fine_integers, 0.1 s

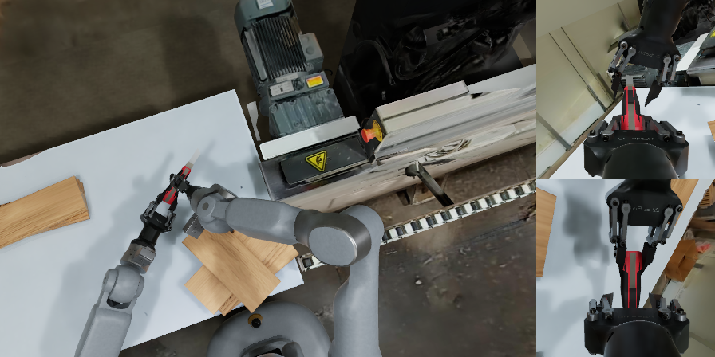R 618 42 160, 59 32 -74, 54 53 66, 61. L 595 76 152, 74 -59 -31, -66 -59 -47, 33. Camera 249 -108 1422, 22 -8 -97, -33 -94 0
61809,4185,15969,10851,23441,8005,6099,59463,7586,15217,20541,-13813,17814,3341

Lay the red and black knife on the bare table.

61038,3752,16822,10845,23450,8016,6222,58820,8466,14995,20501,-13802,17842,0
